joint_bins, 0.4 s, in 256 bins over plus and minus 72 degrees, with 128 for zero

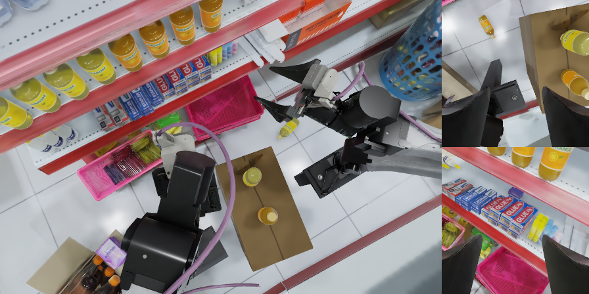R joints 41 35 27 11 10 -12, 247 -103 700, 85 52 5, 50 -84 20, 68. L joints -47 58 72 -78 -9 -26, 129 145 654, 41 -22 -89, -34 -94 7, 59. Camera 78 109 1229, 18 -11 -98, -50 -87 0

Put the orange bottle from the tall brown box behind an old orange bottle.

130 129 126 132 129 127 199 75 152 128 128 124 84 170
